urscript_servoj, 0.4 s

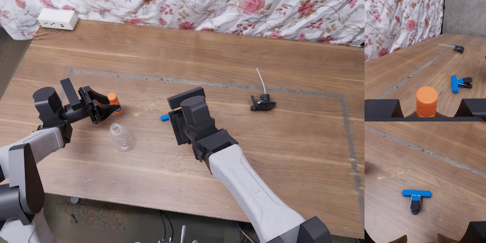R joints 31 117 89 -18 2 1, 448 19 92, 62 34 -71, 49 -87 0, 48. L joints 19 128 74 33 71 21, 519 267 76, 60 -79 -12, -80 -61 -2, 24. Camera 150 -1 782, 43 5 -90, 12 -99 0
servoj([0.5465, 2.0354, 1.5493, -0.3066, 0.0269, 0.0233]) # right
rq_move(88) # right
servoj([0.3376, 2.2291, 1.2870, 0.5719, 1.2309, 0.3713]) # left
rq_move(171) # left

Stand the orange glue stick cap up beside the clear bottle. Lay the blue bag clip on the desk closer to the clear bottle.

servoj([0.5286, 1.9858, 1.5385, -0.3161, -0.0004, 0.0020]) # right
rq_move(87) # right
servoj([0.3317, 2.2333, 1.2957, 0.5460, 1.2636, 0.3616]) # left
rq_move(191) # left
